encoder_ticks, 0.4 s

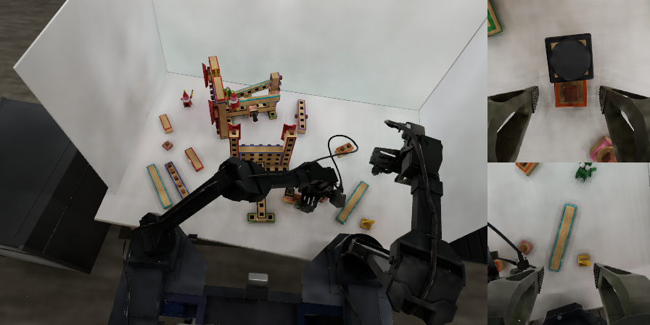R joints -20 -33 42 1 68 -2, 217 -358 254, 19 -6 -98, -33 -94 0, 55. L joints -67 49 -20 9 73 34, 222 -143 33, 6 25 -97, 96 -27 -1, 62. Camera -197 31 996, 50 3 -87, 7 -100 1
1816,1673,2528,2063,2825,2030,55,1285,2602,1817,2152,2884,2437,62

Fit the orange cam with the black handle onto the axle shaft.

1816,1673,2528,2063,2825,2030,55,1292,2606,1826,2154,2868,2433,62
